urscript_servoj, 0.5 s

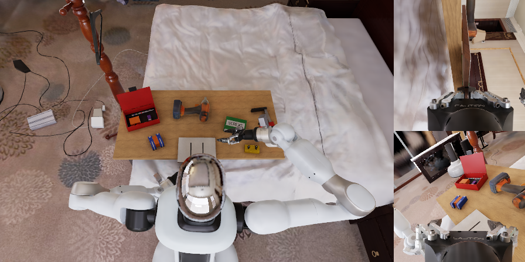R joints 34 11 -65 116 97 -38 -31, 413 -92 366, 20 85 -49, 79 -43 -43, 95. L joints 32 -29 65 -113 -139 -27 39, 370 30 142, 74 -67 0, 0 0 100, 8. Camera -168 6 1376, 51 2 -86, 5 -100 1
servoj([0.5928, 0.1854, -1.1324, 2.0166, 1.6997, -0.6587, -0.5327]) # right
rq_move(16) # right
servoj([0.5619, -0.5063, 1.1297, -1.9658, -2.4256, -0.4653, 0.6821]) # left
rq_move(235) # left

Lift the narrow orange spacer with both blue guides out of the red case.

servoj([0.5692, -0.5111, 1.1296, -1.9621, -2.4293, -0.4713, 0.6889]) # left
rq_move(165) # left
